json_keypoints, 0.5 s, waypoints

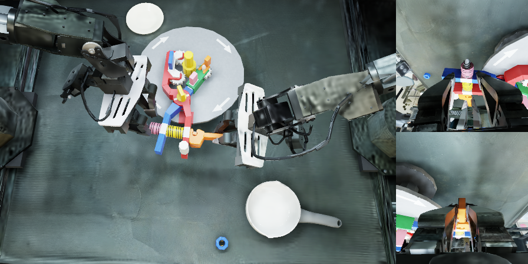R -50 -56 125, 3 50 -87, -100 7 0, 10. L -32 78 151, -21 -21 -96, 97 -19 -17, 33. Camera -263 -23 776, 33 1 -95, 2 -100 0
{"right": {"points": [-54.1, -115.9, 228.9, -35.2, -57.1, 125.0, -64.8, -55.1, 125.0]}, "left": {"points": [-6.7, 102.4, 266.1, -6.4, 72.6, 146.9, -57.2, 82.5, 155.9]}}

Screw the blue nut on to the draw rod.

{"right": {"points": [-54.4, -116.2, 228.9, -40.2, -56.9, 125.0, -60.1, -55.5, 125.0]}, "left": {"points": [-101.4, 96.3, 328.8, -99.7, 52.6, 212.7, -153.9, 85.8, 216.8]}}
